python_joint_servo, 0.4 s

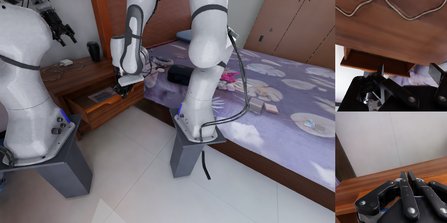R joints 44 28 1 -145 -25 176 39, 291 29 314, 5 3 -100, -49 87 0, 10. L joints 29 26 -19 -103 -15 110 131, 574 334 526, -20 -42 -88, 90 -43 0, 88. Camera -445 -26 814, 73 -24 -64, -22 -97 11
right.servo_j([0.761, 0.487, 0.021, -2.537, -0.443, 3.077, 0.683])
right.gripper.move(0.010)
left.servo_j([0.501, 0.450, -0.337, -1.798, -0.262, 1.919, 2.292])
left.gripper.move(0.088)

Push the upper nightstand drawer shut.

right.servo_j([0.752, 0.603, 0.031, -2.344, -0.462, 3.079, 0.610])
left.gripper.move(0.089)
